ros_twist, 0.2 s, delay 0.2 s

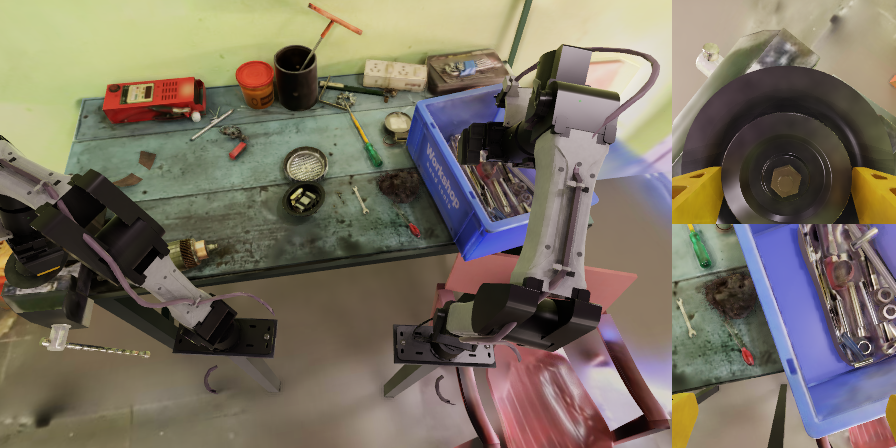R 268 -272 306, 47 0 -88, -1 -100 -1, 94. L 90 562 179, -33 26 -91, 66 75 -2, 64. Camera -189 2 846, 49 1 -87, 4 -100 1

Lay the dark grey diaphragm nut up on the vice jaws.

right_twist: {linear: {x: 0.000, y: 0.000, z: 0.000}, angular: {x: 0.00, y: 0.00, z: 0.00}}
right_gripper: {position: 0.094}
left_twist: {linear: {x: -0.004, y: -0.005, z: -0.019}, angular: {x: -0.05, y: -0.02, z: 0.01}}
left_gripper: {position: 0.023}
